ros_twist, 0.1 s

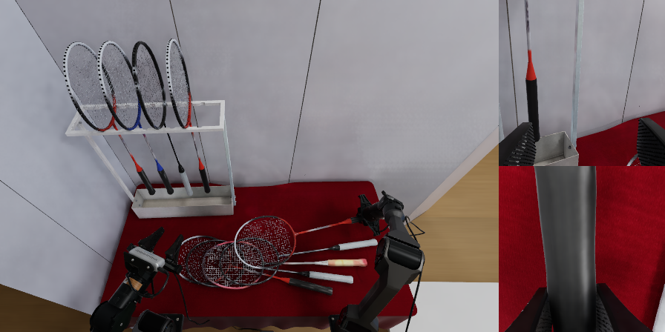R 392 -448 114, 28 8 -96, -93 -22 -29, 23. L 184 233 432, 91 -40 -8, -40 -91 9, 59. Camera -120 1 1124, 62 1 -78, 0 -100 -2

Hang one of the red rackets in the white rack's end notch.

right_twist: {linear: {x: 0.007, y: 0.128, z: 0.107}, angular: {x: 0.31, y: -0.31, z: -0.11}}
right_gripper: {position: 0.000}
left_twist: {linear: {x: 0.089, y: -0.084, z: 0.227}, angular: {x: -0.32, y: -0.63, z: -0.17}}
left_gripper: {position: 0.050}
